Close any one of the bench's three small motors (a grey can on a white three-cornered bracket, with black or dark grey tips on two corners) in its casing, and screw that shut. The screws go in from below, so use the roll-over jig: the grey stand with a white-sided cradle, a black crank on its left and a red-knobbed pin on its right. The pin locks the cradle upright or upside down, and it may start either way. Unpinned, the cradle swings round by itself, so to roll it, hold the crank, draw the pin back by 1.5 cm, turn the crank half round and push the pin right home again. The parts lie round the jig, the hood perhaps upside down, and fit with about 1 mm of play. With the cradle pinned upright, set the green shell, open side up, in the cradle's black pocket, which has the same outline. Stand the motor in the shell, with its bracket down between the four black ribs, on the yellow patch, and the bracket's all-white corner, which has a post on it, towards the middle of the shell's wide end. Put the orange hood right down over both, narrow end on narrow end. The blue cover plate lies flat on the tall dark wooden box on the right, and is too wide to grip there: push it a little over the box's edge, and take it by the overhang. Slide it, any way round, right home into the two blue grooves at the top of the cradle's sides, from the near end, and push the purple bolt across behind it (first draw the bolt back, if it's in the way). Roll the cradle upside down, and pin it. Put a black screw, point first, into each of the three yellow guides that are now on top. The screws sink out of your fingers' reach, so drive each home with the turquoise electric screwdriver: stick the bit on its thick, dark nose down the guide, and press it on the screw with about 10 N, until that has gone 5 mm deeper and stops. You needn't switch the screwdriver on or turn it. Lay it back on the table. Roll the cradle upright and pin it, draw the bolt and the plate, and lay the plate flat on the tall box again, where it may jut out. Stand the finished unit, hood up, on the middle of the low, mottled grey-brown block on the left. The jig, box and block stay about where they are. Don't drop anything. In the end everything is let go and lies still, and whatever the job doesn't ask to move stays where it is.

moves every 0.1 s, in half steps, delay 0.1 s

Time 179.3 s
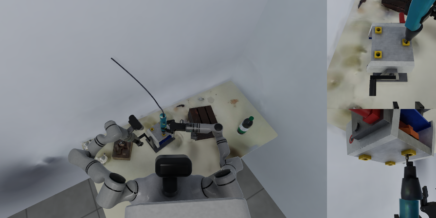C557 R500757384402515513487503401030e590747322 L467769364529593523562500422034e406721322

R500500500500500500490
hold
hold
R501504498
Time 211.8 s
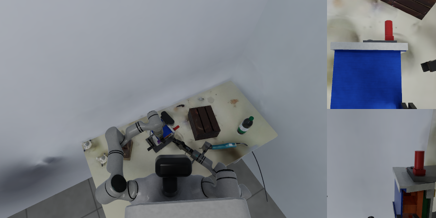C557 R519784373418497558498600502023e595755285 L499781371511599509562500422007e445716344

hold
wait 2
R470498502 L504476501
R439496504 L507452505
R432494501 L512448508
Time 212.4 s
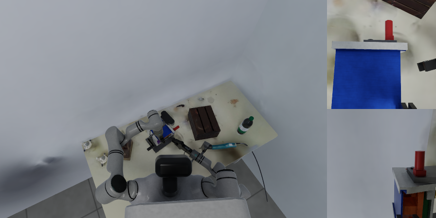C557 R512784374419497558498600502023e593756285 L499776371510599508562500422007e445713345

R447496505498500499500 L485464518502500501538
R453498507 L455478524501500503538
R457496506 L446484527501496503527
R470498506 L453490524500498500517
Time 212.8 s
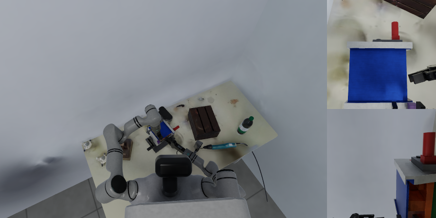C557 R504784375419498558498600501023e589757286 L491772375507599508562502422044e443709345

R483498505 L460494522500498500510
R490502505 L465496520502498501506
R490502503 L475496517
R493502502 L480498514
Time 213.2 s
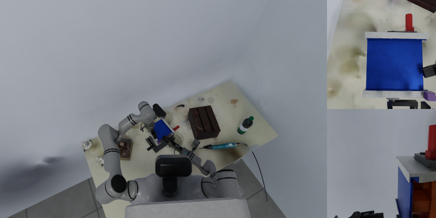C557 R502783377419497558498600501023e588758288 L483771378506600508562503422054e438708345

R493502502 L485498512
R495502502 L490498511
Re510496508 L499498508
R495502502e509496512 L504498506
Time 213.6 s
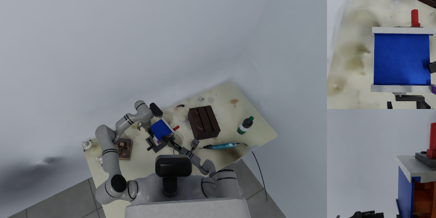C557 R500783377419497558498600502023e587758289 L480771379505600508562503422054e436708344

R492502506 L509498505
R489502507 L509496505
R489502507 L509496505e501488503
R492502504 L508498507
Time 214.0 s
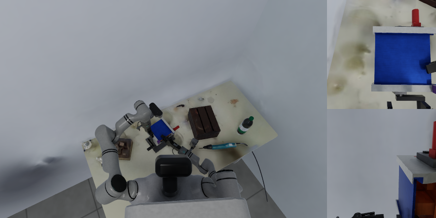C557 R499783378419497558498600502023e588758290 L480771379506599508562502422054e435708344

R497502501501500498478 L502498505
R500502500501500498478
R500500500500500500489
hold
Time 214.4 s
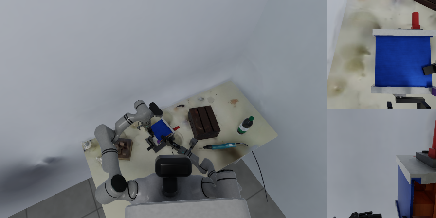C557 R498784379419498558499600502004e587758291 L480771379507599508562502422054e435707344

hold
R498496499
hold
hold
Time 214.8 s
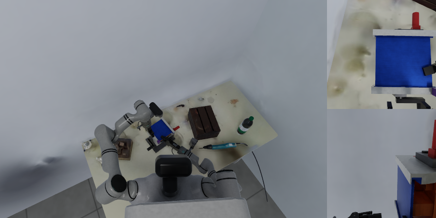C557 R499784379419498558499600502004e588758290 L480771379507599509562502422054e435707344

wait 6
R513498481
R528498463
R535500455
R535500455
R536500453
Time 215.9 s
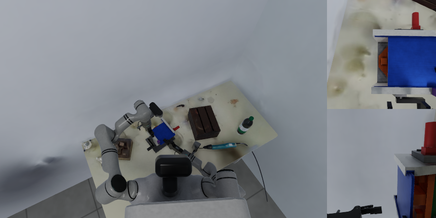C557 R504784371419498558498600501004e591756284 L480771379507599509562502422054e435707344

R536500453
R535502455
R535502455
R536504453
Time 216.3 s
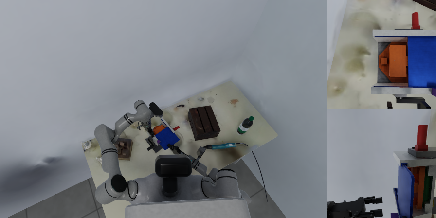C557 R512784361419497558498600502004e595753275 L480771379507599509562502422054e435707344

R536504453
R538504454
R538504454
R541506451
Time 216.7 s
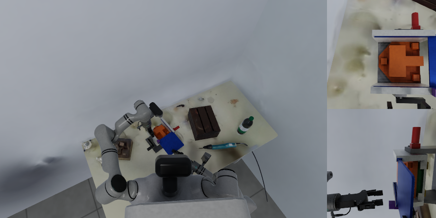C557 R519783352418496558497600503004e598749268 L480771379507599509562502422054e435707344

R545508446
R558516480497508497497
R569518516497516497497
R560514528497516497497
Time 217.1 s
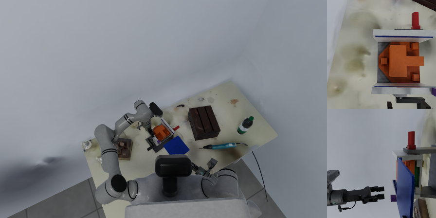C557 R529783349422496562497600503004e599747265 L480771379507599509562502422054e435707344

R553514531497514497497
R557514542497514497497
R561514549497516497497
R538512530499510497497e496506505
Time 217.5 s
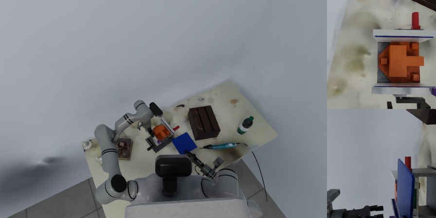C557 R539784357428497569498600502004e600747265 L480771379507599509562502422054e435707344

R538512530499508497497
R546512538497510497497
R559512549497514497497
R540514531497508497497
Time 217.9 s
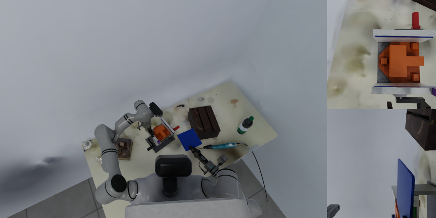C557 R548784365434497575498600502004e600748269 L480771379507599509562502422054e435707344

R540512531499508497497
R552512540499510497497
R563512550496514499497
R536510530497508497497
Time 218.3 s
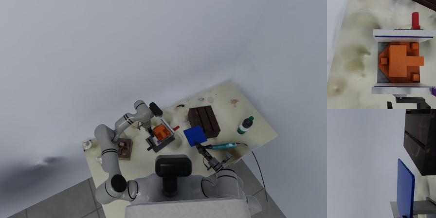C557 R557785373439498579498600502004e601748273 L480771379507599509562502422054e435707344

R540512531499508497497
R553512542499512497497
R562510552497516497497
R537510532496508499497
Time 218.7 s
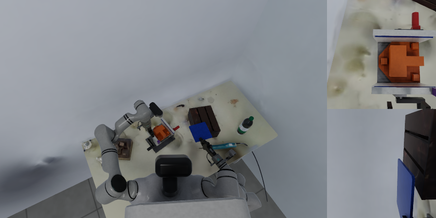C557 R566786381444498583499600501004e602749277 L480771379507599509562502422054e435707344

R539512529497510497497
R544510533499512497497e491508514
R545510535498514499497e491510514
R531514526496510499497
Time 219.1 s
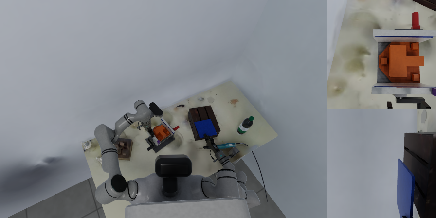C557 R572786386450498587499600501004e602750280 L480771379507599509562502422054e435707344

R528512523497508497497
R524510515499506497497
R514516507
R509522503498504499497
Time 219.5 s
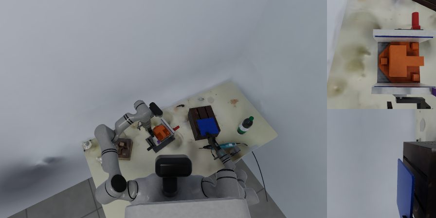C557 R576787389453499588499600501004e601751282 L480771379507599509562502422054e435707344

R509522505
R509520503
R509520503
R508520503
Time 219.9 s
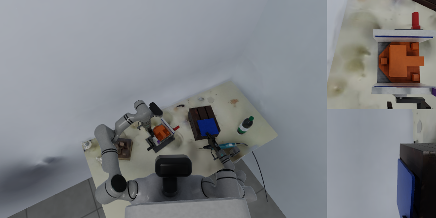C557 R576790390453499588499600501004e600752285 L480771379507599509562502422054e435707344

R507516505
R508510503
R508508503
R508508501
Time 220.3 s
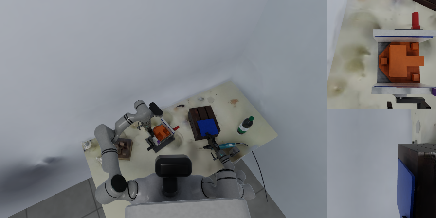C557 R576791390453498588499600501004e599752287 L480771379507599509562502422054e435707344

R506506500
R506506500
R506508500
R506508500
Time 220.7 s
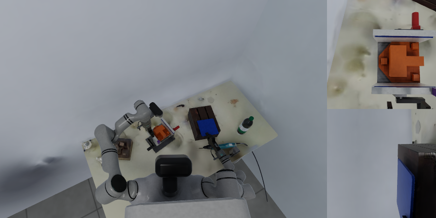C557 R577792390454499589499600501004e599752287 L480771379507599509562502422054e435707344

R504504499
hold
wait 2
R500504500
R500506500
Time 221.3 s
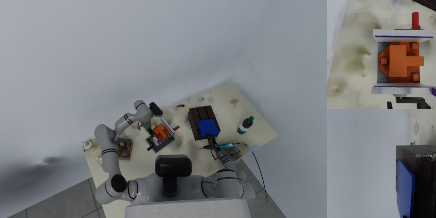C557 R577793390454500589500600500004e599753288 L480771379507599509562502422054e435707344

R500508500500502500497
R497508501
R497510501
R497508501
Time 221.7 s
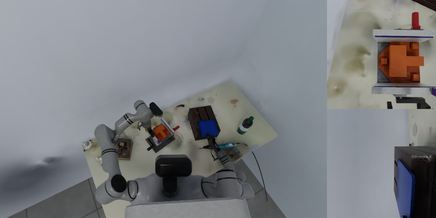C557 R578794390455500589500600501004e598753289 L480771379507599509562502422054e435707344

R497504501
R498504499
R498504499
R498504499
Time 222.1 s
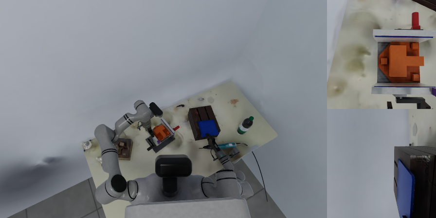C557 R577794390455499589500600501004e598753290 L480771379507599509562502422054e435707344

R498504499
R498504499
R498504499
R500500500
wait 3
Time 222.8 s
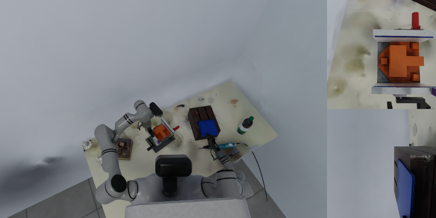C557 R577794391455499589500600501004e598753290 L480771379507599509562502422054e436707345

hold
R501500498500500500523 L519516517
R500500500500500500523 L539532535
R500500500500500500518 L548538538
L544542533499502502500
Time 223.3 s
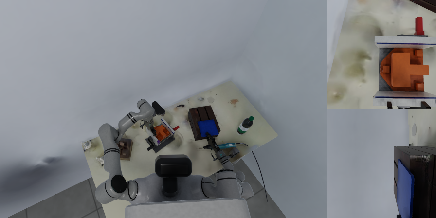C557 R577794390455499589500600501026e598753290 L487777386507599508563503422054e443708345

L540550531
L526546516
L511538504
R506500489 L500534500
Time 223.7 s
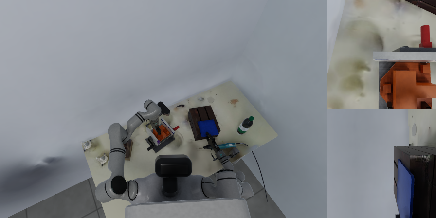C557 R577794390455499589500600501026e598753289 L491784389506599509562503422054e449710346

R511500476 L499534497
R519502464 L499520497498500499460
R520502462 L499508497498500499460
R516504474 L501502498500500500460
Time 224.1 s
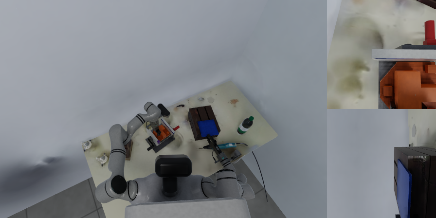C557 R580794385455499589499600501026e599753287 L491788389506599508562502422037e449712345

R512504479 L500502500500500500464
R510502478 L500502500500500500464
R512504479 L500502500500500500464
R510504484
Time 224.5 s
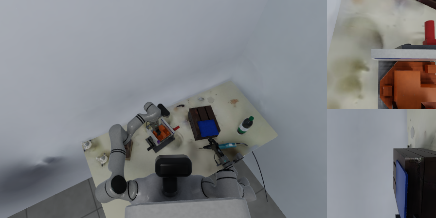C557 R582794380455499589499600501026e600752285 L491788389506599508562502422037e449712345

R507502486
R507502487
R507502487
R507502487
